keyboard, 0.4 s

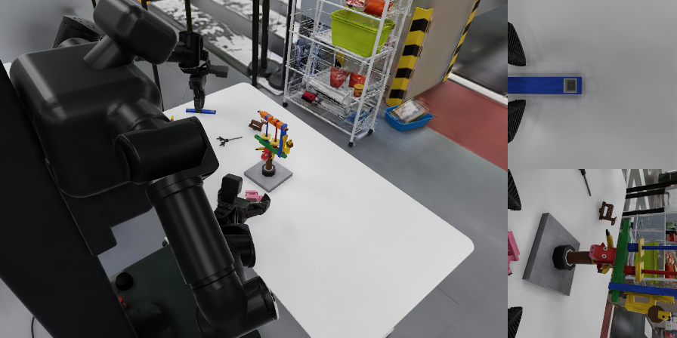R 6 847 805, 36 31 88, 93 0 -38, 94. L -220 909 1335, -1 100 1, -10 1 -99, 37. Camera 924, 1 69 73, 100 -1 0

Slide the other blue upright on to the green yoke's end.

L> x37
